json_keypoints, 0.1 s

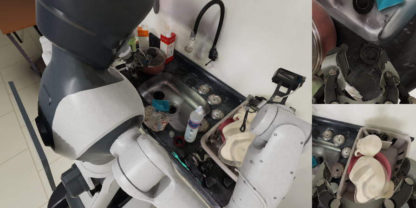R 459 -349 325, 80 23 -56, 27 -96 -1, 121. L 345 283 82, 31 -21 -93, -83 -54 -15, 53. Camera -55 -353 777, 39 45 -81, 77 -64 1
{"right": {"points": [363.2, -375.9, 391.6, 440.6, -281.0, 325.6, 477.9, -416.5, 324.2]}, "left": {"points": [307.7, 308.0, 193.3, 314.4, 262.8, 76.5, 374.9, 302.4, 87.5]}}

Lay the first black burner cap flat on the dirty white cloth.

{"left": {"points": [312.4, 309.8, 183.0, 305.1, 275.1, 62.8, 370.4, 305.4, 71.9]}}
